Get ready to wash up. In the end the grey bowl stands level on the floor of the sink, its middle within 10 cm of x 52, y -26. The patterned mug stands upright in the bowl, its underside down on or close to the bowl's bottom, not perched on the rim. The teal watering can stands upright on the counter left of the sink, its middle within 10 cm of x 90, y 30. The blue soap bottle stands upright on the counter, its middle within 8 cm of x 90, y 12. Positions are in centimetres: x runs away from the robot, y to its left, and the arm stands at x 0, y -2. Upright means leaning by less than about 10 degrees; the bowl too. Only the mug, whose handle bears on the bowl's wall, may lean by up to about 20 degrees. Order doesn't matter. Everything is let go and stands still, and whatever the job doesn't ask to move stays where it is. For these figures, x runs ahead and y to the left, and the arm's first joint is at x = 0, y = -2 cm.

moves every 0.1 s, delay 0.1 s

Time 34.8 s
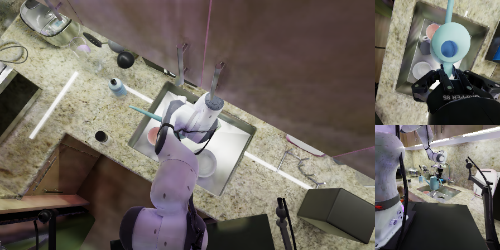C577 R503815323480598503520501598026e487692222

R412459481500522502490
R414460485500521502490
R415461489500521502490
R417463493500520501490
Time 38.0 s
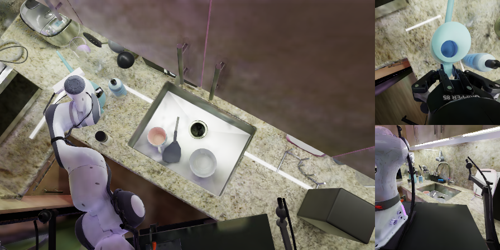C577 R394816348484598515576503565026e446729228

R500504499
R500504499
R500504499
R500504499
R500504499
R501504499
R501504499
R501504499
R501503499499500500526
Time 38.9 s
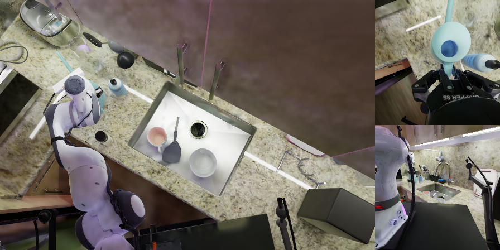C577 R393816348484598515576503565026e446729228

R501503499499500500526
R502496498499500500526
R504486498500500500518
R506465498501500501509
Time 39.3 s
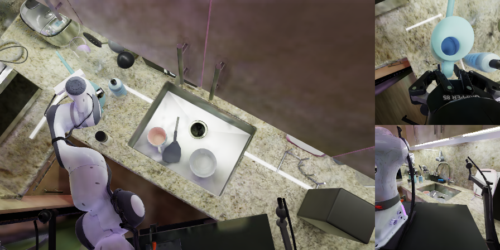C577 R394819347484598514576504565048e445730228

R509450496
R524449490499498500500
R539453485498495499500
R561474477496486496490e510438485
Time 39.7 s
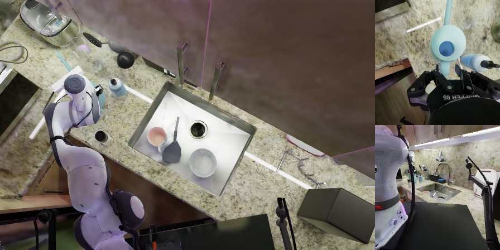C577 R395811349483597516575502566053e446725227

R578492472494478494490e516443488
R587511467493472493493
R589523465493469492500
R585531464493469493500
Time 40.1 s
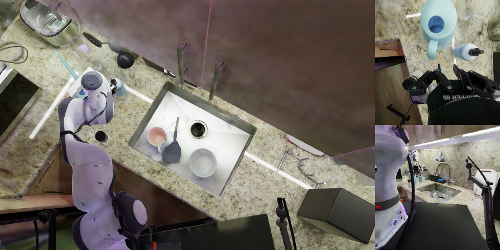C577 R415813346487599510559500581042e450716227

R579535465494469493500
R572540466495471494500
R567543467495473494500
R561548469496475495500
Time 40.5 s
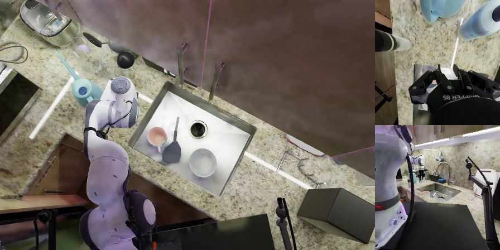C577 R439828339492600501533501594042e455715229

R558553473496477495500
R551558476497480495500
R545561480498483496500
R531551485499488497500
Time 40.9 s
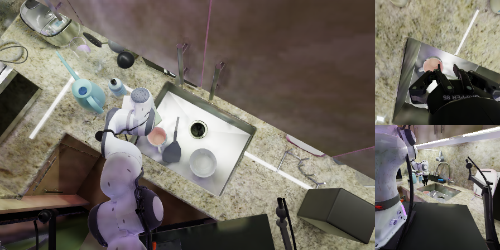C577 R456847332496600496513504599042e460720232

R519540490499492498500
R508518496500495499500
R501501501500497499500
R499490505
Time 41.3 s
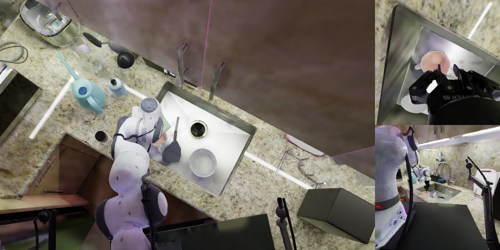C577 R463863327499600495506505600042e462727234

R499486506
R500487504
R501488502
R501490500
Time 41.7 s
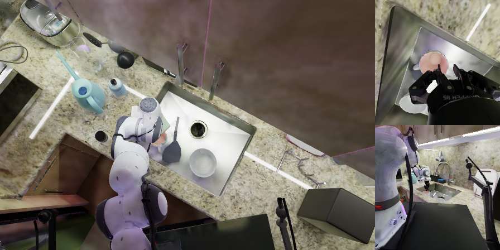C577 R463862329499600496505504600042e462728234

R501491499
R500493497
R500494496
R499497496
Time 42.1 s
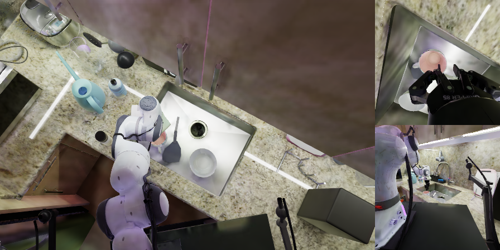C577 R463860329499600496503504600042e463727235

R499499496
R500501496
R500502496
R501501497
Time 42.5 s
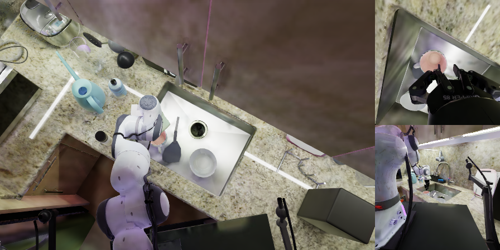C577 R463860329499600495504505600042e463726235

hold
hold
hold
hold
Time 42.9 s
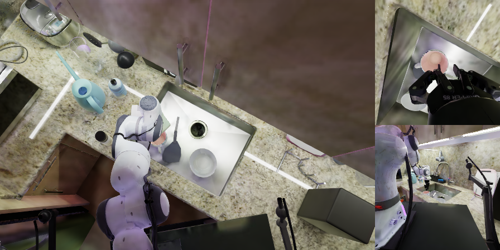C577 R463860328499600495505505600042e463726234

hold
hold
hold
hold
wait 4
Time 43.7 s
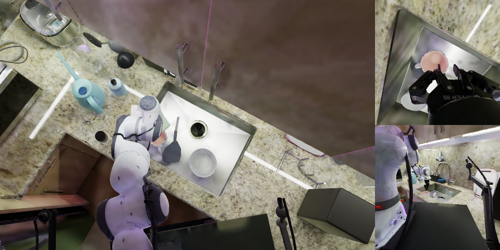C577 R463860328499600495504505600042e463726234

R500508505
R499516509
R499524509
R499532510
R499533510
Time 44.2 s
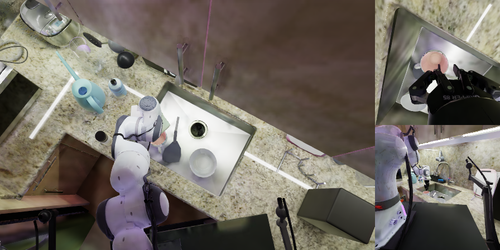C577 R463861328499600495504505600042e463727235

R499531511
R499524512
R500519512
R500514512501500501460
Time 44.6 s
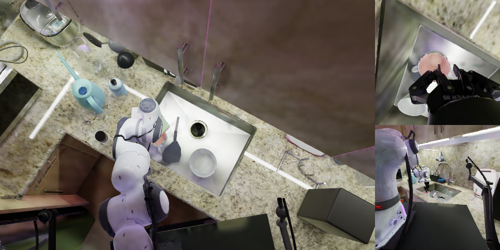C577 R462868328500600494504506600042e462732235

R500511511501500501460
R500509511500500501462
R500509510500500501472
R500508509500501501481
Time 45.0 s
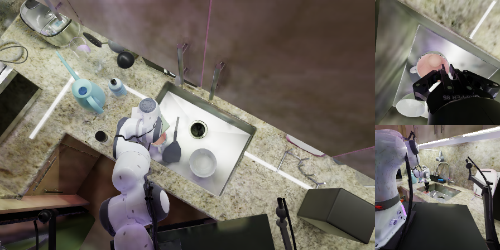C577 R462868329500600495504505600015e463734235

R500507507500501501491
R501495504500500501494
R502483502500500501494
R504471500500500501494
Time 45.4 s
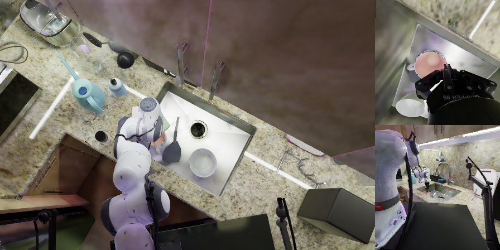C577 R463869329500600495505505600007e463734236

R505459498
R503459497
R500463497
R498471496
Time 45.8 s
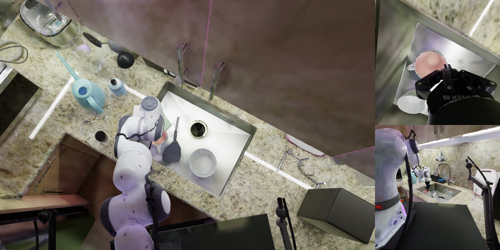C577 R465865330500600495506505600007e463732235

R497478495
R496482495
R495483496
R495483498
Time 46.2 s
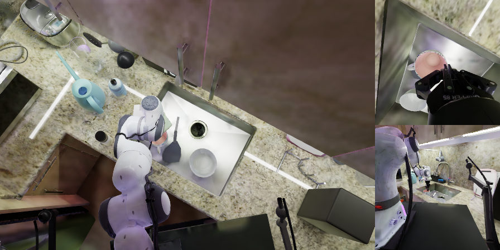C577 R465862329500600495506505600007e463728235

R496486498
R498491499
R500497499
R501502500
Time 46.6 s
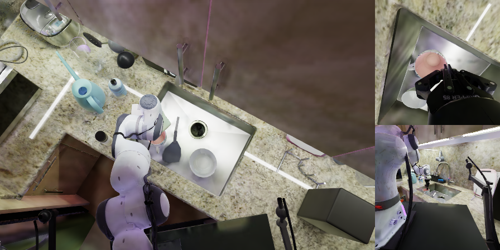C577 R464857329499600495504505600007e463725234

R501504501
R501504502
R500503503
R500503504
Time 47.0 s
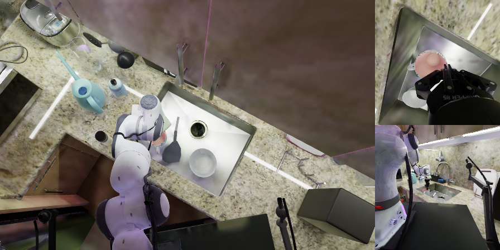C577 R464858328499600494504506600007e463724234

R500503504
R500503504
R500503504
R500503504
R510496498501498500494
R520490492500495500494
R541478479498484500494
R558467464496474500494
R572460451494466500494
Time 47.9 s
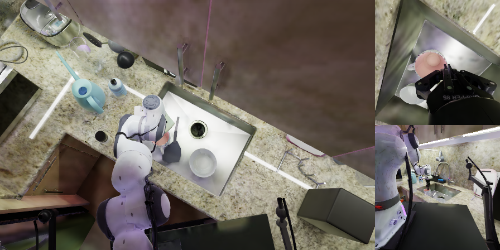C577 R470857327501600493495507600007e465722234

R578455442493463501494
R578462435492462502494
R576470431492462502494
R563491436494468502494
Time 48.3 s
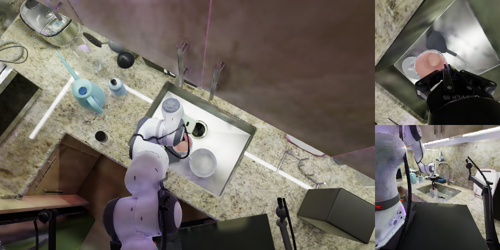C577 R495848315506599487460514591007e473710232

R550509443495473502494
R527530459497482502494
R509546474499489502494
R498548488500494501494
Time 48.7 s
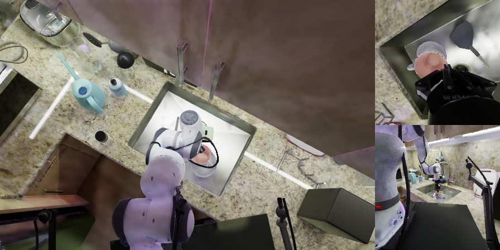C577 R512852301509598483439519577007e481706231

R495548496501497501494
R497538501
R499528505
R501515507
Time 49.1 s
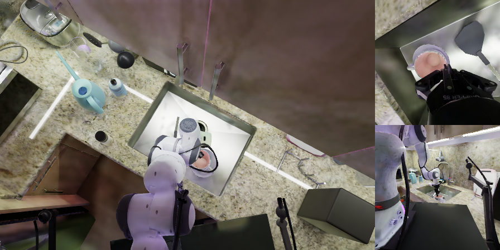C577 R511865297509598483436519574007e481712234

R501507507
R500502506
R499500505
R499501504
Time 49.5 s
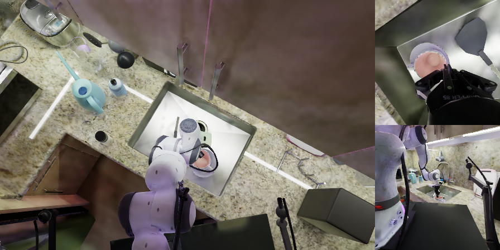C577 R512867298509598483436519574007e482715235

R499501503
R499501502
R499501502
hold
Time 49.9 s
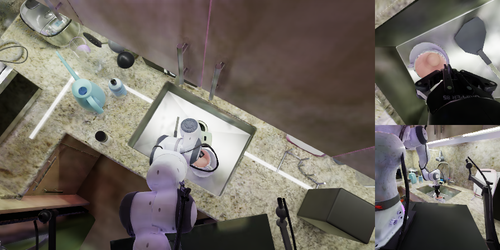C577 R512868298508598484436518575007e483715235

hold
hold
hold
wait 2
R499500499500500500523
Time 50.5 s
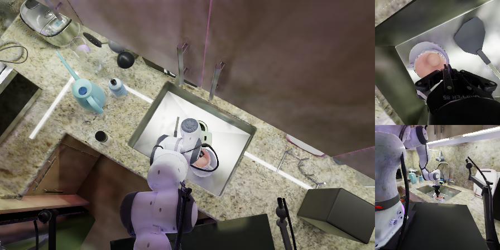C577 R512868299508598484436517575007e483715235

R499500499500500500523
R498487501500500500521
R499475502500500500511
R498452505
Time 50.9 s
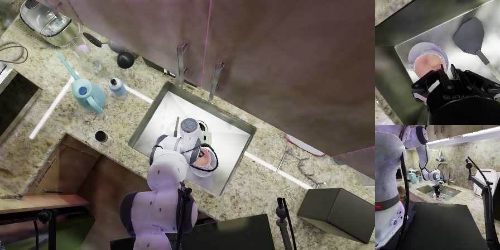C577 R511867299508599485436517575028e483715234

R496432506
R495427502
R496429496497500499500
R498451489496500498500
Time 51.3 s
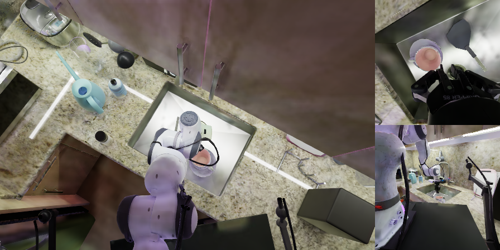C577 R510853306507599487436514575029e483707232

R500472484496500498500
R502488482496501497500
R503496482496501497500
R503497483496501497500
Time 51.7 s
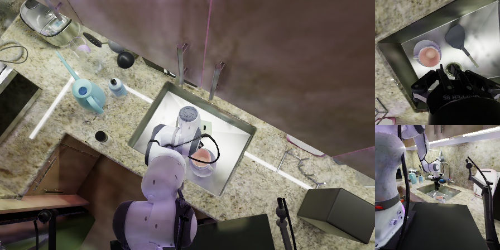C577 R509844306506599487435514575029e482701228

R503496486497501497500
R502495489498501498500
R501494493
R500495496
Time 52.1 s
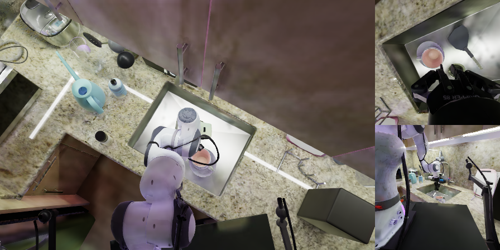C577 R509844303508598485435517574029e481700228

R500496498
hold
hold
hold
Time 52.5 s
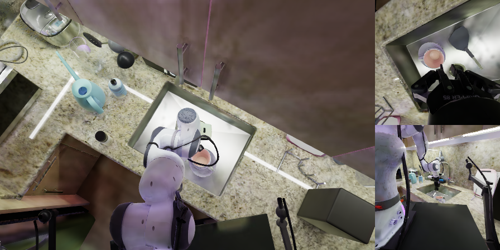C577 R509842302508598484436517575029e481699227

R500502501
R500502502
R500502502
R500502502
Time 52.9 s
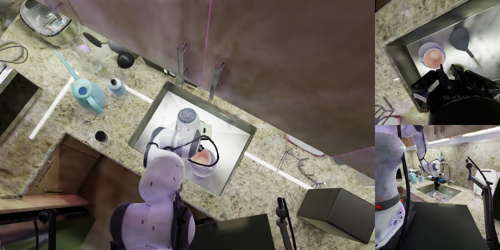C577 R509842302508598484436517575029e481699227

R500502502
R500502502
R500502502
R500502502
